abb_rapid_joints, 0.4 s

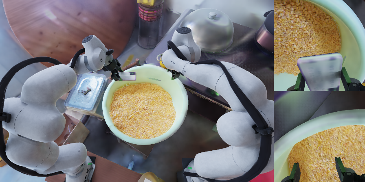R joints -1 3 21 -110 -1 113 94, 538 -188 717, 0 0 -100, -95 -31 0, 66. L joints 16 0 -33 -119 -27 125 -91, 532 142 696, 3 -40 -92, 100 2 2, 66. Camera -92 -3 1528, 52 3 -85, 4 -100 -1
T_ROB_R: MoveAbsJ [-0.6,3.0,20.8,-109.9,-1.5,112.8,93.9], vmax, fine, tool0;
T_ROB_R: g_MoveTo 66.1;
T_ROB_L: MoveAbsJ [16.4,-0.3,-33.1,-119.5,-27.4,124.7,-91.3], vmax, fine, tool0;
T_ROB_L: g_MoveTo 66.2;

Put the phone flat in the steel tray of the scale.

T_ROB_R: MoveAbsJ [-3.0,4.1,18.6,-109.7,-1.7,113.5,83.3], vmax, fine, tool0;
T_ROB_L: MoveAbsJ [19.4,1.6,-29.4,-117.7,-27.4,121.3,-82.8], vmax, fine, tool0;
T_ROB_L: g_MoveTo 26.8;
